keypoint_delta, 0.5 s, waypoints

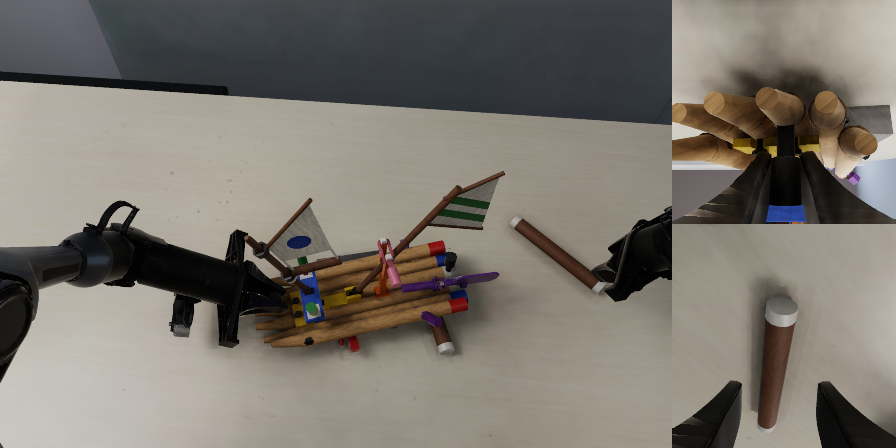R 391 652 365, -19 94 29, -70 8 -71, 40. L -87 677 320, 80 60 2, -2 -1 100, 16. Camera 734, 0 83 55, 100 0 0

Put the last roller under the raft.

R510512507500505493485496495 L500500500500500484500500516
